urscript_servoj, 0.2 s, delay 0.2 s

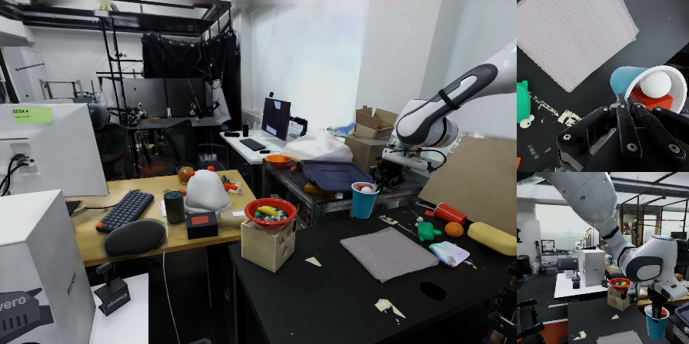R joints -56 49 27 -100 -18 151 35, 610 -317 201, 21 11 -97, 84 49 23, 6. Camera 239 595 597, 72 -60 -35, -64 -77 0
servoj([-0.9792, 0.8539, 0.4794, -1.7532, -0.3128, 2.6374, 0.6176])
rq_move(239)

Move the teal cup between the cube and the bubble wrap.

servoj([-0.9377, 0.8660, 0.5482, -1.7363, -0.3551, 2.5424, 0.4725])
rq_move(254)
